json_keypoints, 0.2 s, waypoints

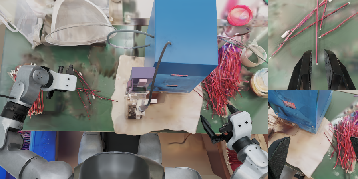R 163 -278 183, 74 31 -60, 35 -93 -5, 82. L 257 175 39, -5 -40 -92, -99 13 0, 15. Camera 148 -2 855, 12 -6 -99, -1 -100 6
{"right": {"points": [74.5, -315.6, 254.4, 145.0, -230.3, 185.4, 181.1, -325.7, 180.0]}, "left": {"points": [263.3, 222.7, 149.4, 239.5, 177.5, 39.5, 274.2, 172.9, 39.4]}}

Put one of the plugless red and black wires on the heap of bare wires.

{"left": {"points": [262.8, 222.3, 146.5, 238.1, 175.3, 37.5, 272.1, 170.6, 37.2]}}
